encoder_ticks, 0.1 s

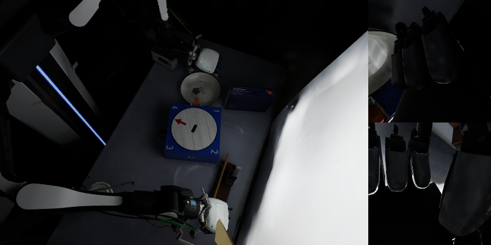R joints -11 -85 104 -14 -23 -46, 586 -142 101, -26 43 -86, -96 -16 21, 45, tips 43 108 72, 47 37 79, 26 77 10, 41 75 -2, 54 74 -18. L joints 76 -48 52 -62 -58 95, 349 416 27, 6 -24 -97, 98 20 1, 88, tips 34 -126 78, 35 -11 82, 23 -72 14, 36 -75 1, 53 -72 -12. Camera 560 -223 948, -18 37 -91, 90 44 0
1926,1086,3235,1885,1784,1524,45,43,108,72,47,37,79,26,77,10,41,75,-2,54,74,-18,2908,1496,2641,1344,1384,3132,88,34,-126,78,35,-11,82,23,-72,14,36,-75,1,53,-72,-12

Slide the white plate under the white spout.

1929,1010,3357,1944,1767,1460,42,43,108,72,47,37,79,26,77,10,41,75,-2,54,74,-18,2890,1495,2628,1339,1390,3143,94,34,-126,78,35,-12,82,23,-72,14,36,-75,1,53,-72,-12
